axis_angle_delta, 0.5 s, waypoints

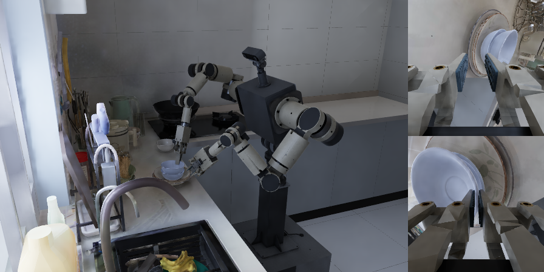R 576 -40 86, 29 24 -93, -69 -62 -38, 4. L 571 134 108, 25 -67 -70, 31 -63 71, 24. Base. Camera 1094 1550 832, -36 -87 -34, -92 38 0

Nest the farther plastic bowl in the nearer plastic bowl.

right position: 0.0 0.1 -0.4; rotation: 0.95 0.30 -0.12 0.2; gripper: 0.0
left rotation: -0.09 0.02 -1.00 0.1; gripper: 2.5
base: 0.0 0.0 0.0
